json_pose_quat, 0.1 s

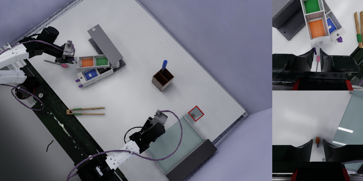R 332 -318 26, 57 14 -81, 25 -97 1, 37. L 251 224 97, 47 -59 -65, -76 -65 4, 20. Camera 199 -348 1356, 15 18 -97, 75 -66 0
{"right": {"position": [0.332, -0.318, 0.026], "rotation": [0.036, -0.944, -0.121, -0.305], "gripper": 0.037}, "left": {"position": [0.251, 0.224, 0.097], "rotation": [0.190, 0.829, -0.372, 0.371], "gripper": 0.020}}

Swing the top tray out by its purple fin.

{"right": {"position": [0.328, -0.318, 0.020], "rotation": [0.037, -0.947, -0.116, -0.296]}, "left": {"position": [0.239, 0.206, 0.100], "rotation": [0.144, 0.855, -0.314, 0.385]}}
